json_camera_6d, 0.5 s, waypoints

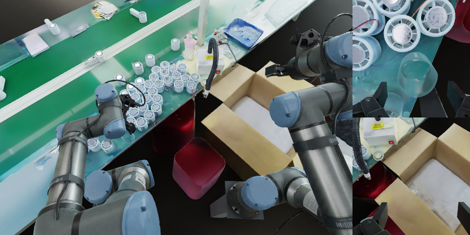R 382 -155 756, 0 -2 100, 100 5 0, 87. L -254 57 1003, 0 48 88, 89 40 -21, 77. Camera 1019, 0 -48 -88
{"right": {"position": [0.382, -0.155, 0.756], "rotation": [0.046, -0.999, -0.019, 0.999, 0.046, 0.001], "gripper": 0.087}, "left": {"position": [-0.254, 0.057, 1.003], "rotation": [0.453, -0.784, 0.424, 0.892, 0.399, -0.214], "gripper": 0.077}}

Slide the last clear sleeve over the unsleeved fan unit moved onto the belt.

{"right": {"position": [0.382, -0.155, 0.756], "rotation": [0.046, -0.999, -0.019, 0.999, 0.046, 0.001], "gripper": 0.087}, "left": {"position": [-0.254, 0.073, 1.025], "rotation": [0.453, -0.783, 0.427, 0.892, 0.398, -0.215], "gripper": 0.078}}
